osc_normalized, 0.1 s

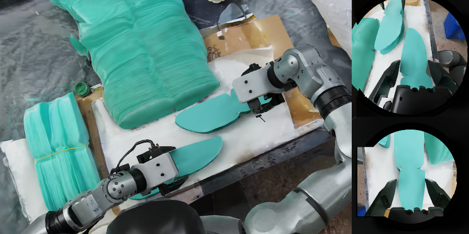R 247 -216 31, -9 46 -88, 99 9 -6, 63. L 149 -27 28, 8 -77 -63, -99 -12 3, 62. Camera 147 -45 854, 12 -1 -99, -28 -96 -3

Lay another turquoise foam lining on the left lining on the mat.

[-0.001, 0.000, -0.016, 0.000, 0.000, 0.000, -0.27, -0.001, 0.003, -0.014, 0.000, 0.000, 0.000, -0.26]
